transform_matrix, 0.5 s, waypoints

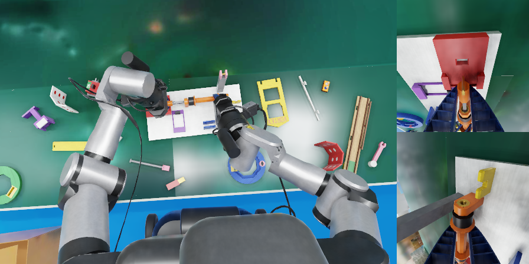R 453 -50 45, 68 20 -70, -71 -7 -71, 17. L 447 111 47, 2 -27 -96, 100 5 0, 18. Camera 184 21 1071, 15 -1 -99, -6 -100 0
right matrix: 0.191 -0.705 0.683 0.453 -0.977 -0.070 0.202 -0.050 -0.095 -0.706 -0.702 0.045; gripper: 0.017
left matrix: -0.050 0.999 0.015 0.447 0.962 0.052 -0.268 0.111 -0.268 0.001 -0.963 0.047; gripper: 0.018

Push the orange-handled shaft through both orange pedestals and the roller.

right matrix: 0.191 -0.705 0.683 0.453 -0.977 -0.070 0.201 -0.050 -0.094 -0.705 -0.702 0.045; gripper: 0.000
left matrix: -0.052 0.998 0.018 0.448 0.962 0.055 -0.269 0.101 -0.269 0.004 -0.963 0.048; gripper: 0.000
